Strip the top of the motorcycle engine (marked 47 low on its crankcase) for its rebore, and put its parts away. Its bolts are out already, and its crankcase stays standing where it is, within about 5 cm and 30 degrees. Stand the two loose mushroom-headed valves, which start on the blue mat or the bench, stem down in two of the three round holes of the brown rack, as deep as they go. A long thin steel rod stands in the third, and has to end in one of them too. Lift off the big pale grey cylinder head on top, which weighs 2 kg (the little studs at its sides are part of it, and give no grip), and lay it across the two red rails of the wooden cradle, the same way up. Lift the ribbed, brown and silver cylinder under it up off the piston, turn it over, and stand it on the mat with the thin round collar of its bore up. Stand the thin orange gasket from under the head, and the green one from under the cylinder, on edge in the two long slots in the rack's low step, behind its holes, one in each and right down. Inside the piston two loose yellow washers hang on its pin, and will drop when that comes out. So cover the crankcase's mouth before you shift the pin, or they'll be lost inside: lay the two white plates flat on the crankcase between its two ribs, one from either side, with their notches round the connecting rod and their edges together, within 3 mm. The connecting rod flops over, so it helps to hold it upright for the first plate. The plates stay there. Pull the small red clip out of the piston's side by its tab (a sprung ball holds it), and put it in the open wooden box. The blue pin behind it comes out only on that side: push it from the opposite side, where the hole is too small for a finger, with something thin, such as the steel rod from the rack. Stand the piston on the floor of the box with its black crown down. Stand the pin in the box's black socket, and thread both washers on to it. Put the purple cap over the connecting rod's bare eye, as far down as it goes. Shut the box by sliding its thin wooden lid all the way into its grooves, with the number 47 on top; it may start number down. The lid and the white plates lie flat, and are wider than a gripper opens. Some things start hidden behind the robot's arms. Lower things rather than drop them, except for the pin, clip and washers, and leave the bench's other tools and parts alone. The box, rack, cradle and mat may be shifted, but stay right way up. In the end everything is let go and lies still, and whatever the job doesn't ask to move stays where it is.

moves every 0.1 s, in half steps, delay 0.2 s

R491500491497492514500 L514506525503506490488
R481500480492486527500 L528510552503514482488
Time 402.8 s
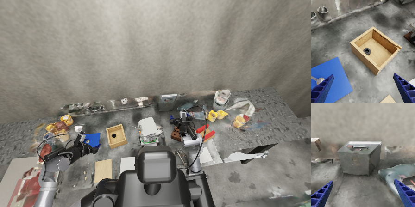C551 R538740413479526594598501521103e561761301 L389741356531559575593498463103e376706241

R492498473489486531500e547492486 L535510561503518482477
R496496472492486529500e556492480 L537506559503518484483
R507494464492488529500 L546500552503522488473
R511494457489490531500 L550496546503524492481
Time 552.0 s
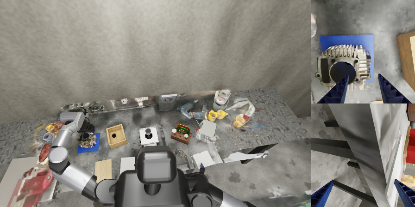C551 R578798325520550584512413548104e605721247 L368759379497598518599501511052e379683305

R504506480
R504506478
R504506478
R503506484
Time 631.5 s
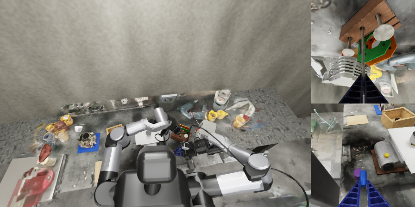C551 R524750336413549496495499600012e611674291 L543746381550584520461501592005e445696340

L500510498
L502508498
L502510498
L502510498
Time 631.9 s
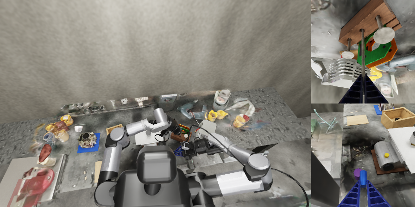C551 R524750336413549496495499600012e611674291 L543748381550584520461501592005e445697340

L502512498
L502508496
L502508496
L502510498
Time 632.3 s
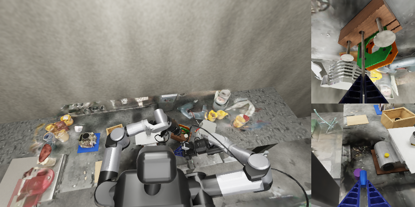C551 R524750336413549496495499600012e611674291 L543749381550584520461501592005e445698340

L502512498
L502510496
L502508496
L502510498
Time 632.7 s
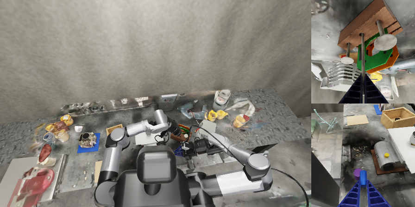C551 R524750336413549496495499600012e611674291 L543751381550584520461501592005e445699340

L502512498
L502510498e502492500
L502508498e502492500
L498506502
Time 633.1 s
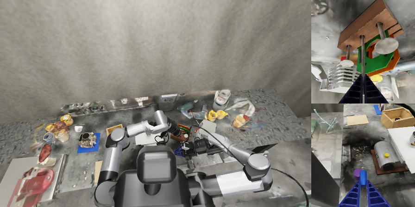C551 R524750336413549496495499600012e611674291 L543753380550584520461501592005e445699340

L500508500
L500508500
L500508498
L502510498
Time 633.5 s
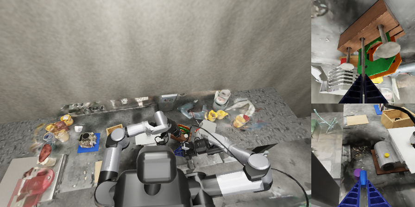C551 R524750336413549496495499600012e611674291 L543755380550584520461501592005e445699340

L502512498498500502496
L502510498
L500508498
L500500500
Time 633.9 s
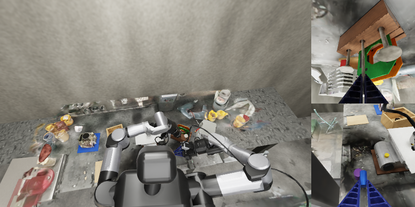C551 R524750336413549496495499600012e611674291 L543757380549585520461501592005e445700340

hold
hold
hold
hold
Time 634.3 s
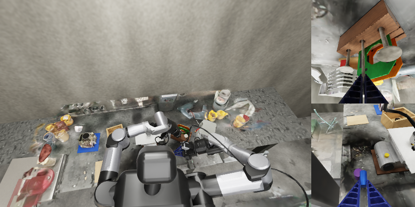C551 R524750336413549496495499600012e611674291 L543757380549585520461502592005e445700340

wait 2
L500500500500500500514
L500500500500500500512
L500498500500500498524
L502498500500500498517
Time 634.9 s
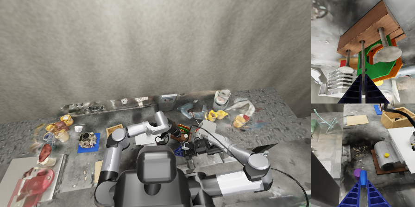C551 R524750336413549496495499600012e611674291 L543757380549585519461502592011e445700340

L486472495500500498513
L469448489500498498506
L467438489
L473462488493488493500
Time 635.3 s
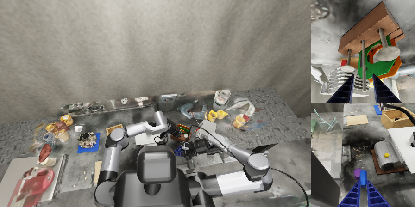C551 R524750336413549496495499600012e611674291 L541754380549585519460502592034e443699340

L475480492485478487500
L472494494483474485500
L474496494483474483500
L474498494483474483500
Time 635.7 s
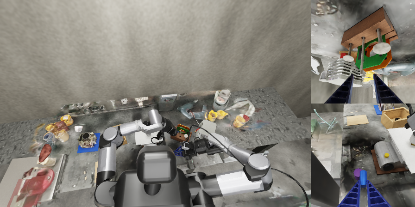C551 R524750336413549496495499600012e611674291 L535747378552583519450511586036e434696340

L474498494481474484500
L474496494479474484500
L474496494479474482500
L472496494479474484500
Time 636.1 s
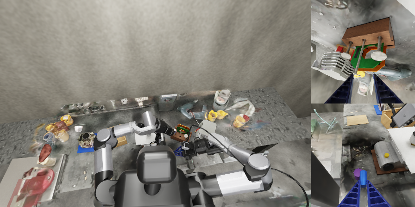C551 R524750336413549496495499600012e611674291 L529747377557580519436529572036e425699339

L474496494479474484500
L474496496479476484500
L472498496479476484500
L474496496479476482500
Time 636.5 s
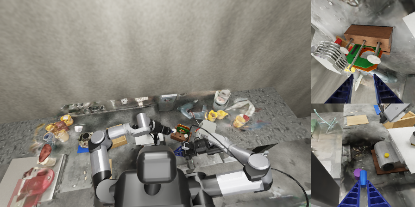C551 R524750336413549496495499600012e611674291 L524746376563576519428546552036e417701337

L474496494479476484500
L472496496477476484496
L474494496477476484500
L472498496475476484500
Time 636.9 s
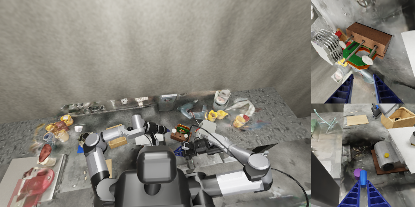C551 R524750336413549496495499600012e611674291 L518746376568571519427561530035e409704334

L474496494475478484500
L472496496475478484500
L474494496475478484500
L472496496473480484500
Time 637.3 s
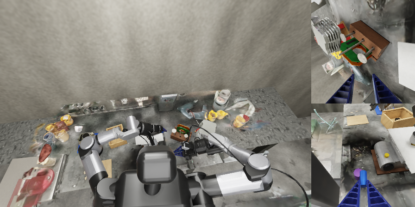C551 R524750336413549496495499600012e611674291 L513745375572567518431573505033e402706330

L474496496473480484500
L472496498473478484500
L472496496475480484500
L472496496473480484500
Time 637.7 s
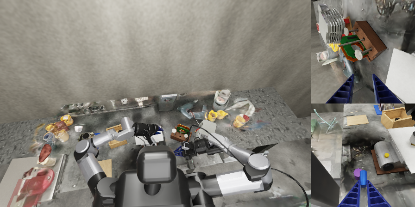C551 R524750336413549496495499600012e611674291 L507745374577562517441578480033e396708326

L472496496471480484500
L472496498473480486500
L472496498473482486500
L472496496471482484500
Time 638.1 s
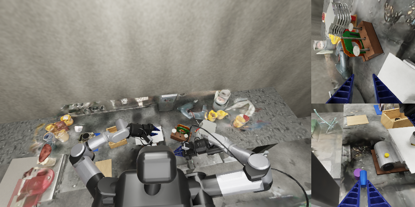C551 R524750336413549496495499600012e611674291 L502744373581556516455578456033e391710321

L470498500471482484500
L470498500471482486500
L470496502469482485500
L470496500471484486500
